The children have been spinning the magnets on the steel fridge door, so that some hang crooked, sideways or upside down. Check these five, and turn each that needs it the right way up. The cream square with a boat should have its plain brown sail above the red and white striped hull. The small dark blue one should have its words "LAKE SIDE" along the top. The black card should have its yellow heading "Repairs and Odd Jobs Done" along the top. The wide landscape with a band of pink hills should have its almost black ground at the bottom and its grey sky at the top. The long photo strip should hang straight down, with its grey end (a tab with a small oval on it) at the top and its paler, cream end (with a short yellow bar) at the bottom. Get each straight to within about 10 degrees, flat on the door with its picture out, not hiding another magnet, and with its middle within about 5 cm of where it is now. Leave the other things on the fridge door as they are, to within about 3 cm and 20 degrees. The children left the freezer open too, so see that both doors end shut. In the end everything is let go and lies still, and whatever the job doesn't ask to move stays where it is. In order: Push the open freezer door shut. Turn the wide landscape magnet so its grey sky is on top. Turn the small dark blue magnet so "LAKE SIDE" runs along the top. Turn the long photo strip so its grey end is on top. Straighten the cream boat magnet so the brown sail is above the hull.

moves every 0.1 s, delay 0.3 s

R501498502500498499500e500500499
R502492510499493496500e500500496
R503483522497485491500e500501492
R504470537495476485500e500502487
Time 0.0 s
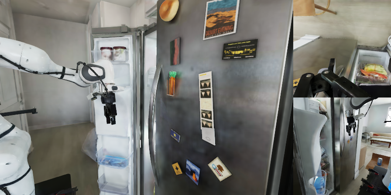C509 R457566429513597478451525583088e354492369

R501455552494468479500e500502482
R495440567494460474500e501503476
R485426579494454470500e503504472
R471415589495450467500e506505468
R454406596496447465500e511505467
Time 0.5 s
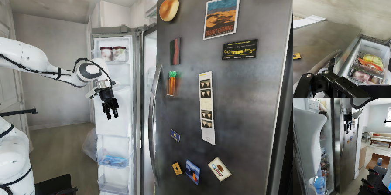C509 R458558441532592479438538568088e355493367

R464431566497462475500e510504475
R451428565498462475500e515504476
R437419569498458471500e520504477
R413405577500452466500e526504476
R430429554500465475500e521504482
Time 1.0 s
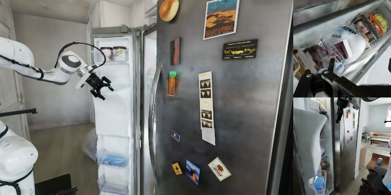C509 R444530475572569506432568525088e357494357

R419429545501466475500e523504482
R412426539502465473500e525504484
R397421536504462470500e529504486
R393424525504464472500e530504487
R404434513504469475500e528504490
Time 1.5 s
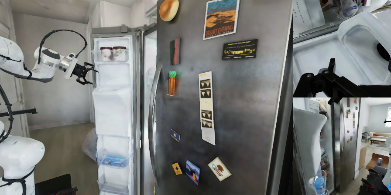C509 R411499500578537550459591496088e365495350

R425448505504476480500e523503493
R452464502503484486500e517502496
R477480502501491492500e511501499
R493489502500495495500
R499493503499497497500
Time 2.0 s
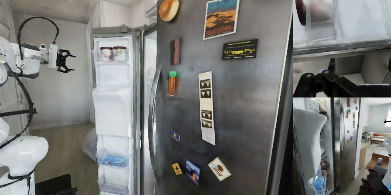C509 R375476506561511578490599494088e373497346

R501494502499498498500
R500494501499498498500
R499494501499498498500
R500494501
R500496501
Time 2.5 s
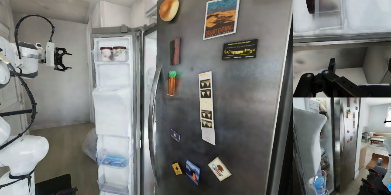C509 R373475507559509580493600493088e374497346

R500498501
hold
hold
hold
R502500512502502498460
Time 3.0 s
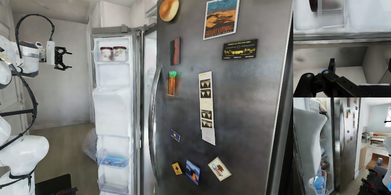C509 R373473507558509581495600493088e375497346

R504500523503505496460
R506501535504507496460
R508501542505509496460
R509500545506511496460
R509499545507512496460
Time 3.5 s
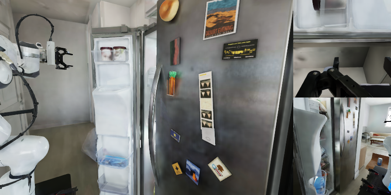C509 R373473509559506581499600494071e375496348

R508498544507511496460
R508497544507511497461
R509496543507511497471
R509496543508511497480
R509496543508511496490
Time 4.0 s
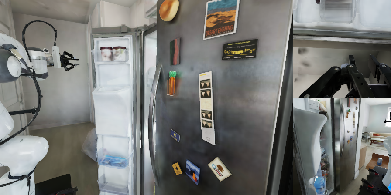C509 R376474524566497575507600498025e370492363

R509497543508511496500
R509498543508510497500
R509498544508510497500
R511497543508510497500
R512497543508510497500
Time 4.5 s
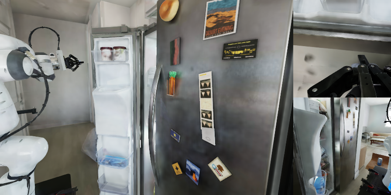C509 R378473538573487567515599502000e367491381

R513498543508510497500
R514498543508510497500
R516498542508510497500
R518499542508510497500
R520499541508510497500
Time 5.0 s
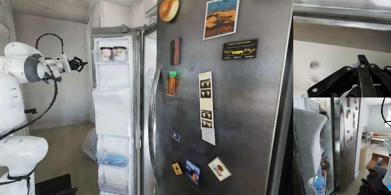C509 R381473553578477558523597506000e364494399

R522499540508510497500
R526499538508511497500
R529498536508511497500
R534498530508511497500
R537498525507511496500
